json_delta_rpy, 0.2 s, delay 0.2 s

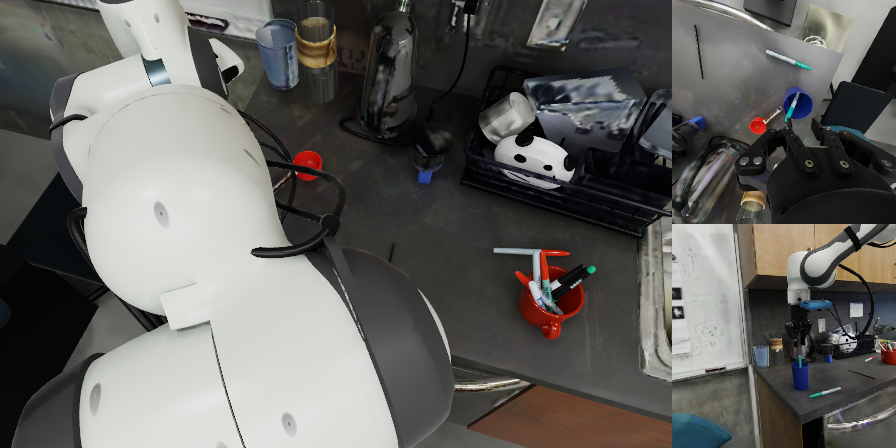R 424 340 193, 9 0 -100, -25 97 -3, 40. Camera 14 -17 836, 47 17 -86, 31 -95 -2

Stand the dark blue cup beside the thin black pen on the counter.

{"arm": {"position": {"x": -7.4, "y": 17.0, "z": -12.8}, "rotation": {"roll": -1.5, "pitch": -0.4, "yaw": 0.1}, "grip": 0.34}}
